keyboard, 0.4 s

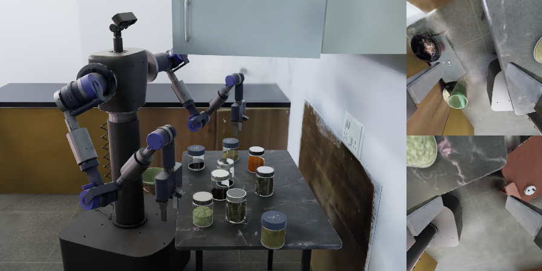R -124 783 1322, -1 100 -1, -36 -1 -93, 90. L 200 777 2206, 0 100 -1, -37 -1 -93, 90. Camera 873, 0 34 94, 100 0 0

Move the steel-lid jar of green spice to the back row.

R> d11 r33 w6 i1 q9 l9 L> a2 f2 w1
